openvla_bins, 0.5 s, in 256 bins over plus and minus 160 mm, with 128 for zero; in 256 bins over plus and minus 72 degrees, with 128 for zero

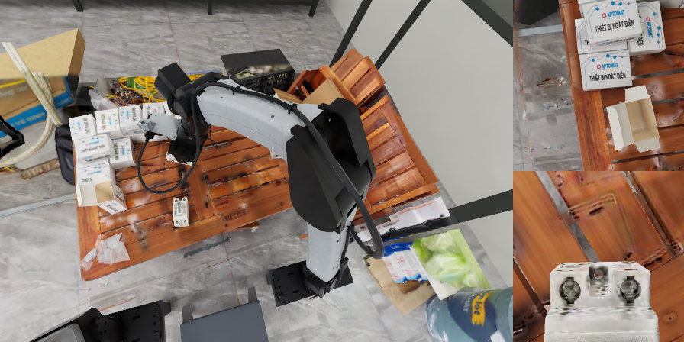R -193 -44 565, -47 37 80, 15 -86 49, 31. L -366 -36 271, -24 -4 97, 96 -15 23, 98. Camera 583, 15 -44 -88

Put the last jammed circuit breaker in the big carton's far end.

184 91 120 120 134 150 0 128 128 128 128 128 128 255
